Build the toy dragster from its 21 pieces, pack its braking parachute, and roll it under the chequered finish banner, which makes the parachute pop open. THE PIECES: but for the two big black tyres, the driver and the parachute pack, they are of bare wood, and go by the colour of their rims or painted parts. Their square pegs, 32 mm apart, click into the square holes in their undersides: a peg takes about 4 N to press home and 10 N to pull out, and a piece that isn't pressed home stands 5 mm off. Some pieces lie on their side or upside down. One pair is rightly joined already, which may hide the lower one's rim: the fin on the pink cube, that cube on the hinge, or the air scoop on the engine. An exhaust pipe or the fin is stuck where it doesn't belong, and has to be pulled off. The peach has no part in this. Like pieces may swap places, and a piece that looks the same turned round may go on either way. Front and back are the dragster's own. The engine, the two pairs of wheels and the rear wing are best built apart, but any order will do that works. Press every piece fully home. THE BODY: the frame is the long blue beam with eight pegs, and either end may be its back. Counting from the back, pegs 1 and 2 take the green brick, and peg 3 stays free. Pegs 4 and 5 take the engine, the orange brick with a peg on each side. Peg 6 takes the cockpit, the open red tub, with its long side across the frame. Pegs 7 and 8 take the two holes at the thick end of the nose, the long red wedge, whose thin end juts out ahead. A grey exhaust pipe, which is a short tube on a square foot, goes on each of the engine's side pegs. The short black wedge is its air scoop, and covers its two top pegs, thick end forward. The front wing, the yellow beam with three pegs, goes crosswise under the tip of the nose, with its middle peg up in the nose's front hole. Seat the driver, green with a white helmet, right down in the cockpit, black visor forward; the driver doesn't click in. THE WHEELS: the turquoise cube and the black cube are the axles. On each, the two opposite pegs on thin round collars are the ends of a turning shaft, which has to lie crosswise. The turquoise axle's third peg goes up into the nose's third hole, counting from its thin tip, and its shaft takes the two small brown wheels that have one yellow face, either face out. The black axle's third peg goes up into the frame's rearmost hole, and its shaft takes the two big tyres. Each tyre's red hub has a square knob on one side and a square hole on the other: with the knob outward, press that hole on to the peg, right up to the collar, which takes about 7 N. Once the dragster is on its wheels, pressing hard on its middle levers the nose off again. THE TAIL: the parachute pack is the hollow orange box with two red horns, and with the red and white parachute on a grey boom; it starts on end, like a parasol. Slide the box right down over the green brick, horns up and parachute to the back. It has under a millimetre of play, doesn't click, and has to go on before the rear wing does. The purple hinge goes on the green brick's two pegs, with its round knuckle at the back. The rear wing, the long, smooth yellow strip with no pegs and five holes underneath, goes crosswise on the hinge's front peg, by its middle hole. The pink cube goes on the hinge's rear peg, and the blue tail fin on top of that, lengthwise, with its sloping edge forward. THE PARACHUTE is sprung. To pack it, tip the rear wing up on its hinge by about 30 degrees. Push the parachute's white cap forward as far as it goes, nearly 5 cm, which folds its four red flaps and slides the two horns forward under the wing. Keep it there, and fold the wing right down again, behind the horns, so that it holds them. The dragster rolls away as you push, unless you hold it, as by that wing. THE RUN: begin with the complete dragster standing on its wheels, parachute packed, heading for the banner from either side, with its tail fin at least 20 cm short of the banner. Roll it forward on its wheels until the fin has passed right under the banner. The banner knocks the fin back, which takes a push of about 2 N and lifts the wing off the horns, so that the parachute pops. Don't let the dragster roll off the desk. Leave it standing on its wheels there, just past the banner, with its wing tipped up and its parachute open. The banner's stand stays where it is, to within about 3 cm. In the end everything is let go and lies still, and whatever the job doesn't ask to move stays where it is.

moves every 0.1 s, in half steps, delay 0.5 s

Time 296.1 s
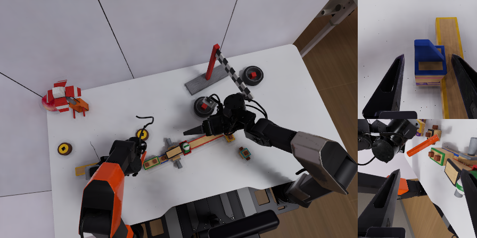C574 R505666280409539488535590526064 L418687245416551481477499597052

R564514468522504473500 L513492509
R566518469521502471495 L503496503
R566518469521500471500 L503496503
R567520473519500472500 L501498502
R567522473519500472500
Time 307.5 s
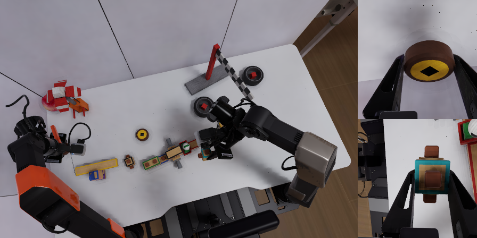C574 R520670262454580462480532593031 L383695271478597509494508401051

L565470494520500488490
L565470494520500488490
L570470497521502486490
L567474494519502486490
L567474496519504484490
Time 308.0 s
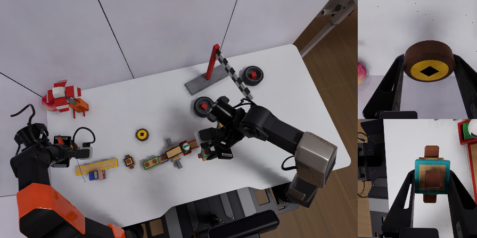C574 R520670262454580462480532593031 L396688270485596526497525403051

L574476496518504483490
L569478495516504483490
L569478495516506483490
L573478494517504481490
L569480495516504483490
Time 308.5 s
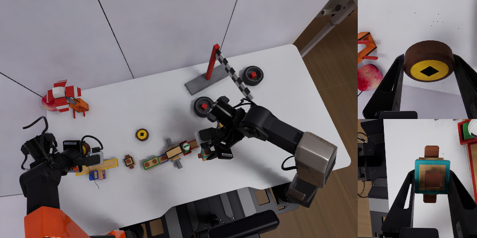C574 R520670262454580462480532593031 L411681269497591542501542409051

L571482495514508482490
L575484494513508480490
L571486493512508482490
L573486492511510480490
L577484493511510478490
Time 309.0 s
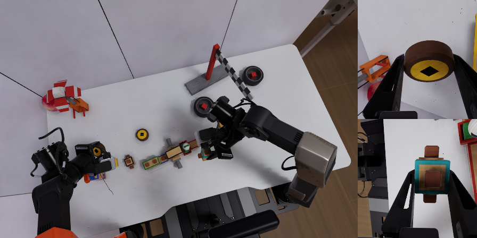C574 R520670262454580462480532593031 L428676269512583554508553416051

L570488491509508481490
L572488490509510479490
L576490489510512476490
L568492489507512481490
L567494488505514480490
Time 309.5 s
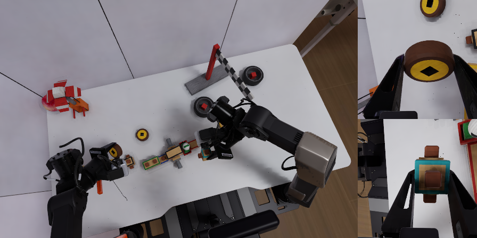C574 R520670262454580462480532593031 L445672268529574561514560421051

L576492489506516476490
L566496490505514480490
L565498488503514481490
L573496486504516476490
L561498487503514481490
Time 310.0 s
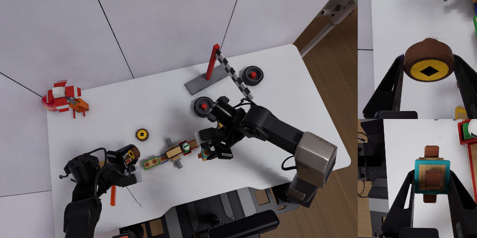C574 R520670262454580462480532593031 L461669266546562563520562424051

L560502485501516481490
L571500486500520477490
L555502489500516484490
L557506488497518482490
L565502488498522478490
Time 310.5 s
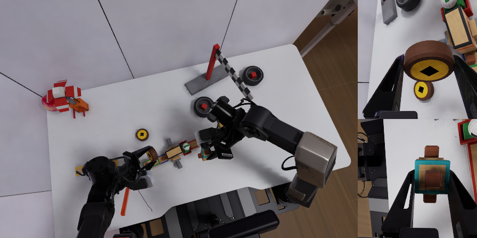C574 R520670262454580462480532593031 L478667264564549559524560424051

L549506488498518486490
L543512490494516487490
L545506491496516485490
L545506491496518487490
L539510491495516489490
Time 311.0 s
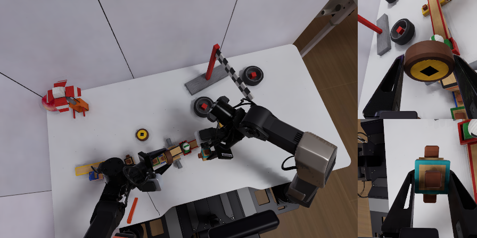C574 R520670262454580462480532593031 L492666262579536550524556421051

L532506495497514488490
L526506495497512490490
L517508495496508495490
L514504498
L515502500
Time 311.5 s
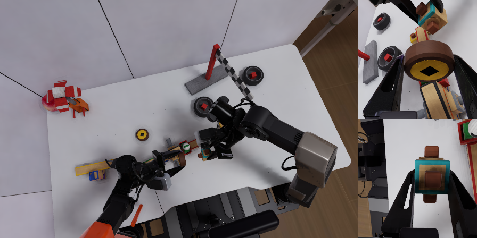C574 R520670262454580462480532593031 L502667260589527537520551416051

L518500503
L519500503502500501490
L515498502
L508496500
L504496501
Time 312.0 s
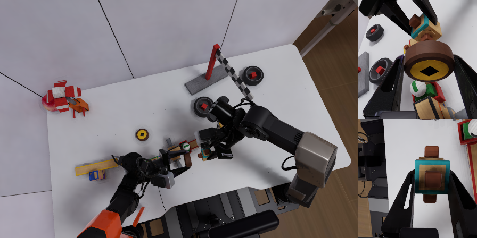C574 R520670262454580462480532593031 L507668260593523530517548414051

L502498501
hold
hold
hold
hold
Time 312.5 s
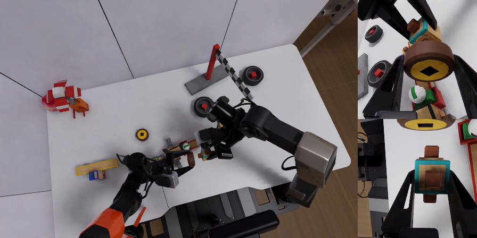C574 R520670262454580462480532593031 L510668260592523531516548414051

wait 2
L509504504
L515508508498500501490
L512510507
L512508505
L512506505499500502490
L509504504
L507500502
L508502500
L508502500
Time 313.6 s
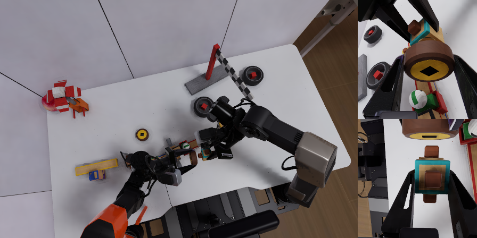C574 R520670262454580462480532593031 L512669262592523531516548414051

L510502497
L510502499
L512502499
R496498499 L510500497
R493496498 L507498496
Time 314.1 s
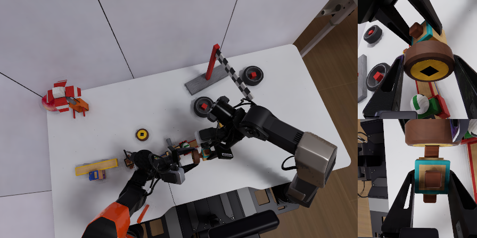C574 R521671262454581462480532593031 L514669263592524531516548414051

R493496498 L507498496
R493496498 L507498496
R493496498 L507498496
R493496498 L507498496
R493496498 L505498496
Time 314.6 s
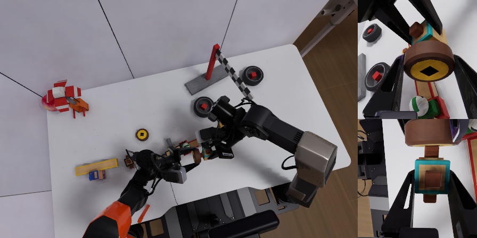C574 R521671263455581463482533593031 L515670263592525532517547414051

R493496498 L505498496
R493496498 L505498496
R493496498 L505498496
R493496498 L505498496
R493496498 L505498496
R493496498 L506498498
R493496498 L507498496503504497490
R493496498 L507498496505508495490
R493496498 L507500494505508495490
R491496498 L505504495503504495490
R491496498 L505506495
R491498498 L505508495
R491498498 L504510493
R491496498 L504512493
R491496498 L504512491
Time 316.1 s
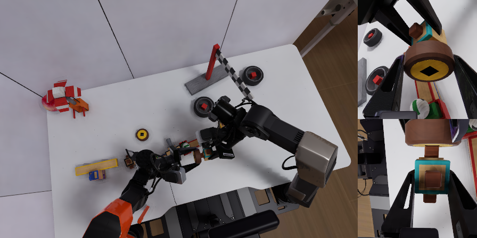C574 R522671263456581462482533593031 L515670263593522530516549414051

R491496498 L504514491
R489496499 L504512493
R489496499 L504512493
R491496498 L504510493
R491496498 L504512493
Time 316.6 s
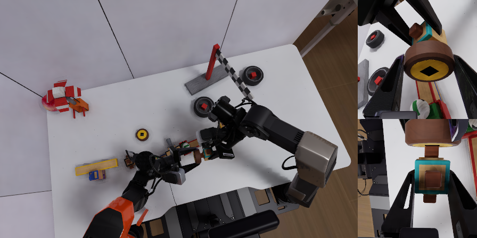C574 R522671263456581462482533593031 L515670263593520531517551415051

R491496498 L504510493
R491496498 L504510493
R489496499 L504510493
R489496499 L504510493
R491496498 L504510493
R491494498 L504510493
R489496499 L504510493
R489496499 L504510493
R489496499 L504510493
R491494498 L504512491
R491494498 L506514490
R491496498 L506516490
R491496498 L505518488495502504490
R489496499 L505520488495502504490
R490494501 L505520488494502502490
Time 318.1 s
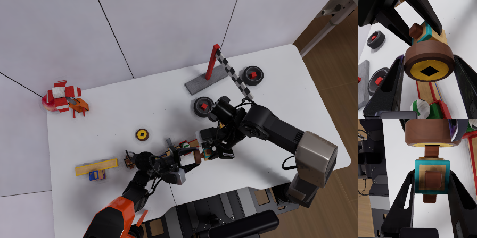C574 R522671263456581462482533593031 L515670263593519531517551416051

R490494501 L505518488494504502490
R491496498 L506510490
R494496500 L506502490
R494496500 L506502492
R492498500 L506502492
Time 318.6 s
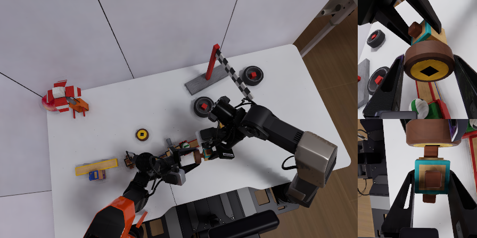C574 R522671263456581462482533593031 L515671262593520531518551416051

R492498500 L506502492
R492498500 L506502492
R492498500 L506502492
R494496500 L506502492
R494496500 L506502492
R492498500 L506502492
R492498500 L506502492
R492498500 L506502492
R494498500 L501500498500500500490
R494496500 L497496503502498499490
R492498500 L492492500
R494498500 L487488497500504500490
R496500499 L486482496
L489478499
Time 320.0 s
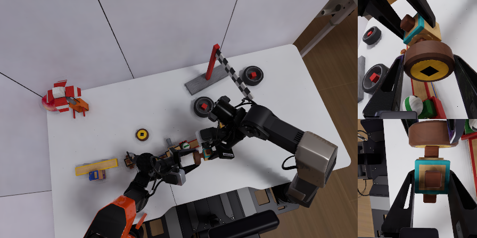C574 R522671262455581462482533593031 L515673262593521531517549415051

R504504501 L500484500
R506504500 L509490504
R506504500 L509498502
R504502499 L506494500
L502492501
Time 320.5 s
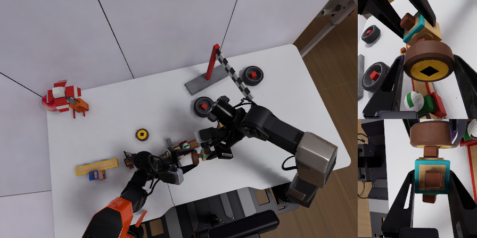C574 R520670262453580462480532593031 L513672262593522530516548414051

L502492501
L502492501
L502494501
L502494499
L502496499
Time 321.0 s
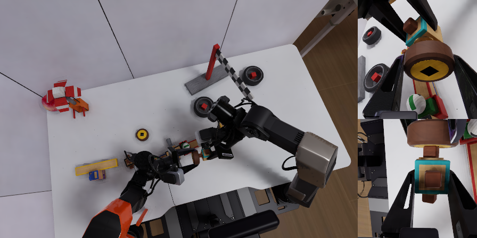C574 R521670262454581463480532593031 L514671262593522530516549414051

L502496501
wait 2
R498502499499498504490 L496496499505498503490
R498502499496496509490 L490494501510498506490
R497504497494492516490 L485490498515498510490
R498504499493492521490 L481490497520496513490
R500504500494494516490 L476488494523494516490
R507504502497496511490 L473490493524494518490
R509504504 L475494491522496519490
R510500506 L478500488518496520490
R508496506 L483506492508496512490
R508496506 L490506494505496509490
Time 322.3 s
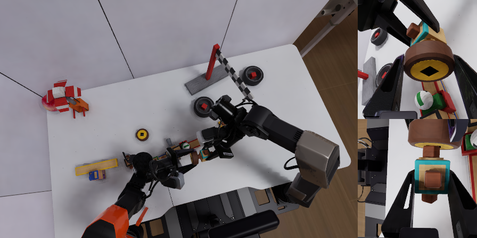C574 R519671261447573457471533590031 L512669262591525534513560421051

R508498506 L495510497507496510490
R508498506 L501514498502498508490
R505498505 L506514498
R504500501 L506518500494498502490
R502500499 L507518502494498502490
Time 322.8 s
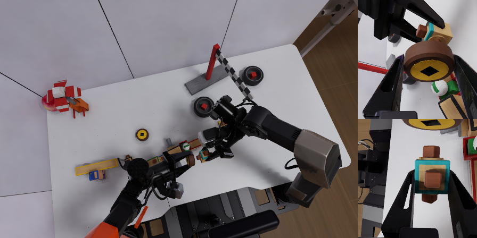C574 R519672261445570454468533589031 L509665260587528541506576435051

L502518501492498502490
L498516499495498504490
L494514500495498504490
L493514498495498504490
L493514498494498502490
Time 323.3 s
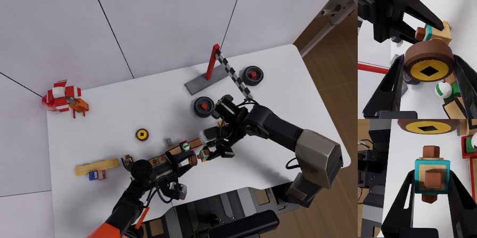C574 R519671262445570455469533589031 L511665261586529542504579438052

L493516498494498502490
L494512500
L496510499
L496506501
L498504501
